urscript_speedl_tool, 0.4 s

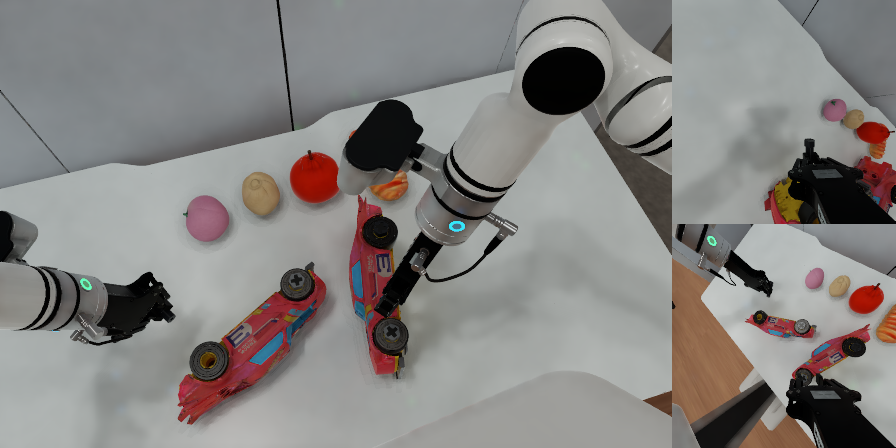R 63 565 195, -26 95 -19, 48 30 82, 32. L -229 653 206, 24 94 25, 62 -35 70, 14. Camera 748, 0 89 45, 100 0 0

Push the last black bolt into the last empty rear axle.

speedl(in_tool([0.035, -0.005, -0.048, 0.25, 0.10, 0.62]), a=5) # right
rq_move(119) # right
speedl(in_tool([-0.061, 0.066, -0.025, -0.21, -0.05, 0.67]), a=5) # left
rq_move(255) # left
